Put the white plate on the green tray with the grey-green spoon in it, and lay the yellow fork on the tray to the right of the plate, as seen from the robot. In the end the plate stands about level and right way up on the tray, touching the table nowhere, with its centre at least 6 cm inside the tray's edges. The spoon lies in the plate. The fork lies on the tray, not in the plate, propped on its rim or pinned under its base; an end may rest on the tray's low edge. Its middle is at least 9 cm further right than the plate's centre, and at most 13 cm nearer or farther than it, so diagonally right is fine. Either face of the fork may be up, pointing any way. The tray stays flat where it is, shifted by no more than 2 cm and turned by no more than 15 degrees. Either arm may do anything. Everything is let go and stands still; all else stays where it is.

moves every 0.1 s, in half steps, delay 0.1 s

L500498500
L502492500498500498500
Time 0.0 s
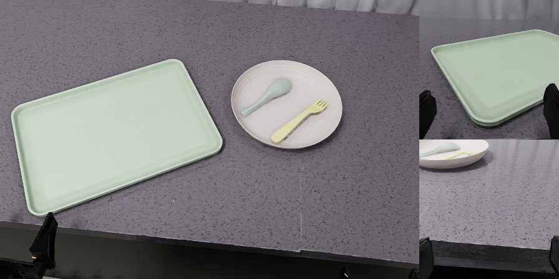C558 R566656284502531595600502497100 L428651305515517597599502485100

L504482501496502497500
L508468503493502495500
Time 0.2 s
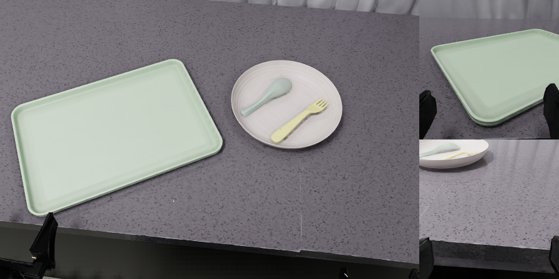C558 R566656284502531595600502497100 L428652305515518597599502485100

L513452506491504489500
L517442510488506487500
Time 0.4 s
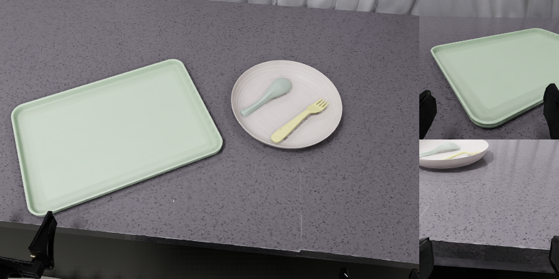C558 R566656284502531595600502497100 L428650305515520597599501484100

L522434513486506484500
L527428519484506482500
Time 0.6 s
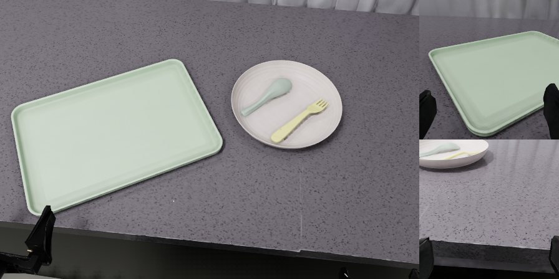C558 R566656284502531595600502497100 L429645306517522596599499483100

L532422526481508480500
L539420533479508478500
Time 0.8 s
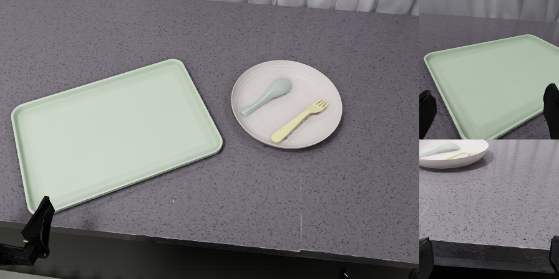C558 R566656284502531595600502497100 L431640308519526595598494482100

L544418541477508477500
L550418548475508477500
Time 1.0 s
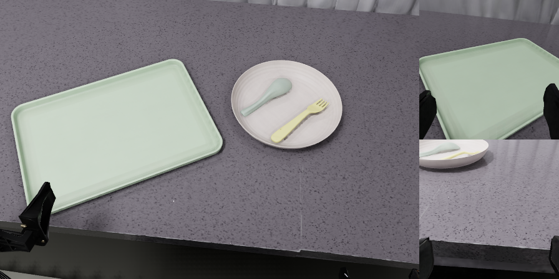C558 R566656284502531595600502497100 L433633310522530593598489481100

L557420555473510477500
L565422564473510477500
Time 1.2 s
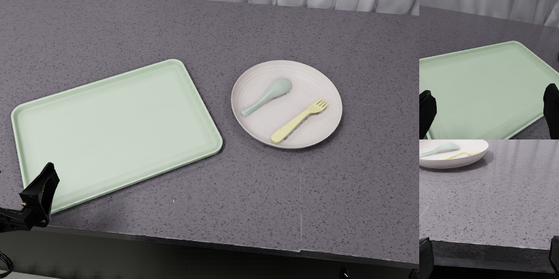C558 R566656284502531595600502497100 L437627314525536590596483480100

L570428572471510478500
L578434577471510478500
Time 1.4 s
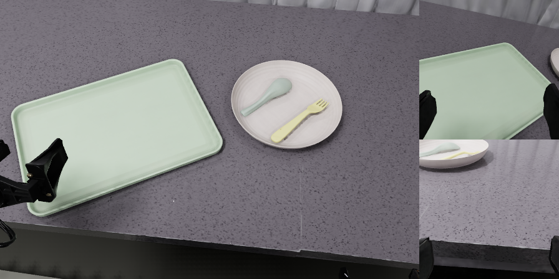C558 R566656284502531595600502497100 L441621320529541586595477479100

L587442580469510478500
L593452581469510478500
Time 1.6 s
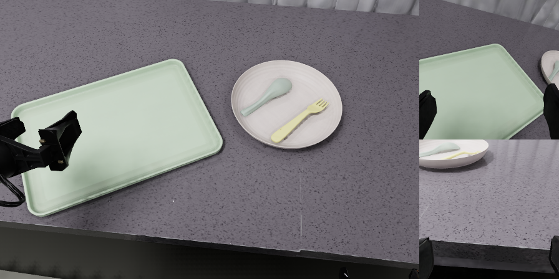C558 R566656284502531595600502497100 L447616327533547582593471479100

L599462580469508478500
L605472577469510478500
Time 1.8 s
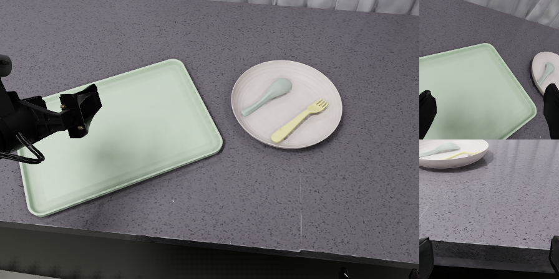C558 R566656284502531595600502497100 L454614336536553576592466480100

L610480573469510480500
L612486568469510480500
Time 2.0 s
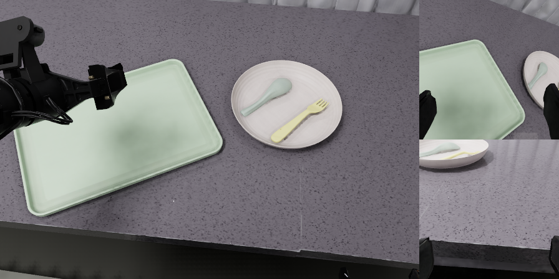C558 R566656284502531595600502497100 L462614344540559570590461482100

L613494560469510482500
L612502552471510481500
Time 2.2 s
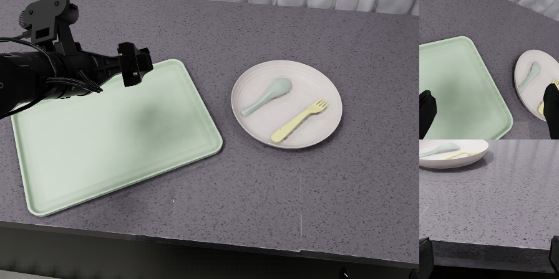C558 R566656284502531595600502497100 L471617352543564564589456485100

L612506540471510481500
L609508530474510483500
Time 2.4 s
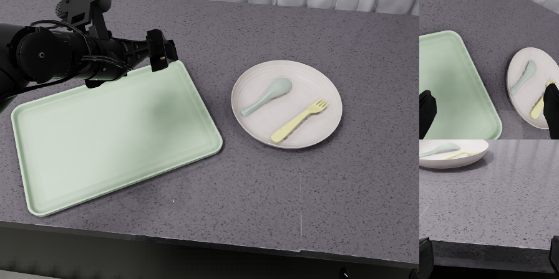C558 R566656284502531595600502497100 L480621359545569557587453487100

L603508519476508483500
L596506510478508485500
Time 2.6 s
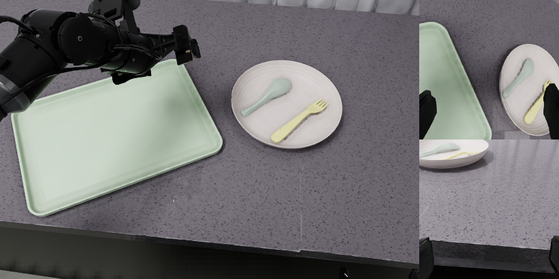C558 R566656284502531595600502497100 L488627364547573550586451490100

L591502500480508484500
L582496492482510486500
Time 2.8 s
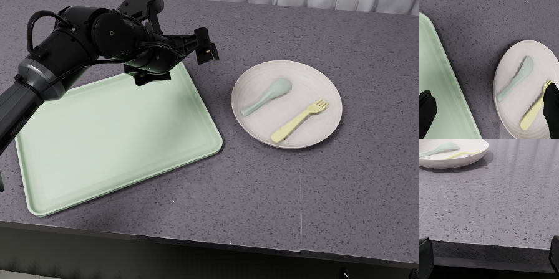C558 R566656284502531595600502497100 L496634368548576544586449493100

L575488484484510486500
L566480477486508486500
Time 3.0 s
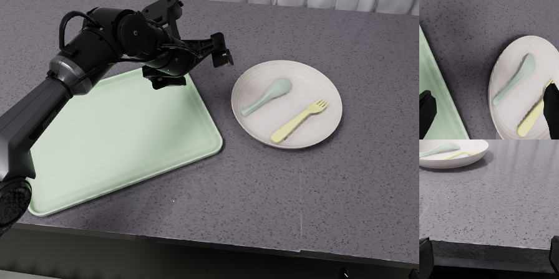C558 R566656284502531595600502497100 L502640370549578539585448495100

L557468473488508485500
L547456470492506487500
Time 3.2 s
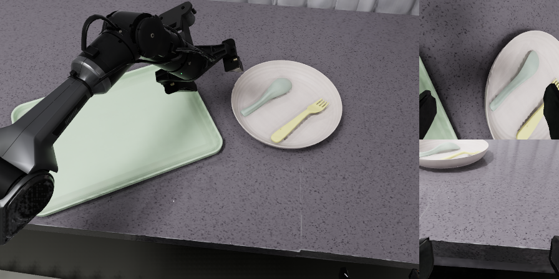C558 R566656284502531595600502497100 L507646372550579534585448497100

L536444469494506487500
L526432466498506488500
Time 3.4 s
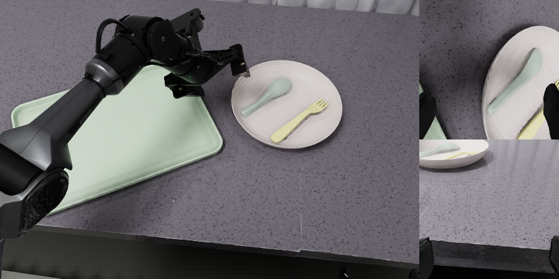C558 R566656284502531595600502497100 L510650372550580531585447499100

L518420465500506488500
L512412464502506488500
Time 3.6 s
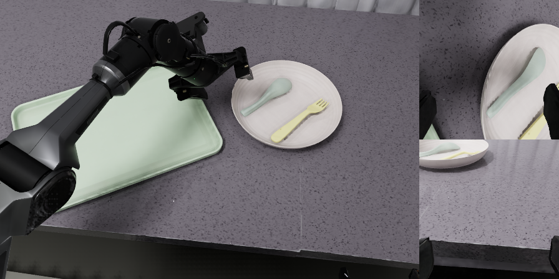C558 R566656284502531595600502497100 L511652372550581530585447499100

L510408464504506487500
L507408463504504487500
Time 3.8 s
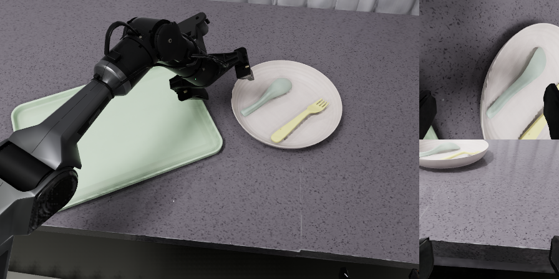C558 R566656284502531595600502497100 L511652372550581530585447499100

L508410465504504487500
L506414469504504487500
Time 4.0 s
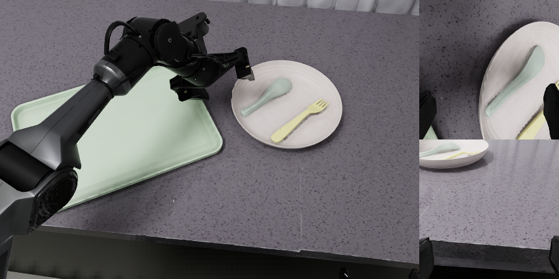C558 R566656284502531595600502497100 L512651371551581529585447499100

L503430475505504491500
L500452486505502493500
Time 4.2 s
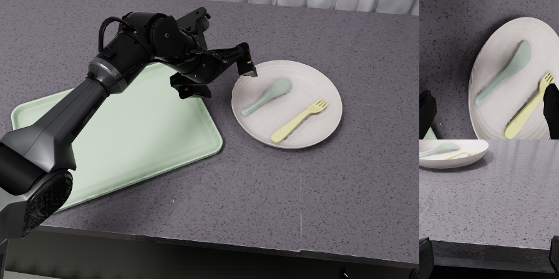C558 R566656284502531595600502497100 L512646369554579529583444498100

L499474494
L500490500
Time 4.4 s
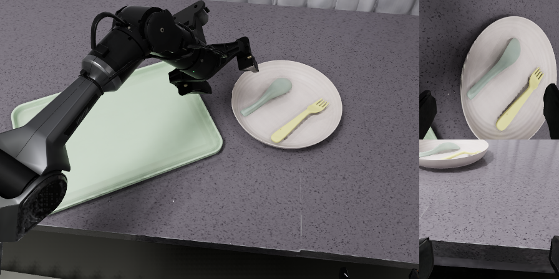C558 R566656284502531595600502497100 L512641368555578530582443497100

hold
L501506504
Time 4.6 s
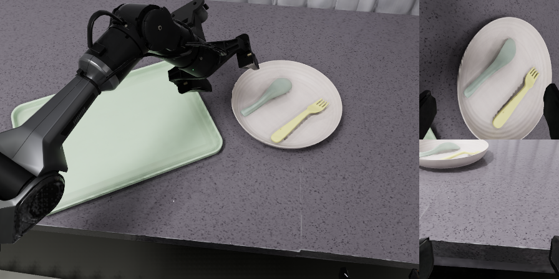C558 R566656284502531595600502497100 L513640368556577530582442497100

L501506504
L500506502
L500506502
